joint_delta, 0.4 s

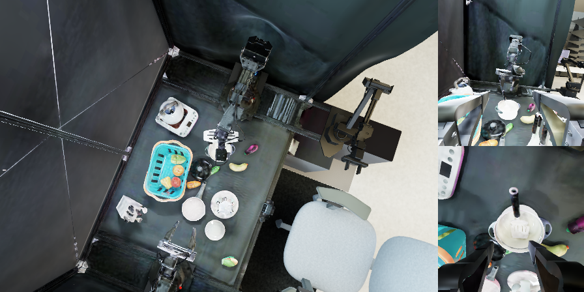R joints -3 -23 39 -3 64 -21, 19 -209 143, 6 16 -99, -94 -33 -11, 48. L joints 1 -57 68 -4 -15 -3, 8 178 305, 2 -100 6, -99 -2 11, 61. Camera -52 -38 1478, 5 -11 -99, -93 -36 0

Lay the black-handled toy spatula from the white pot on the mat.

R488580464490625449499
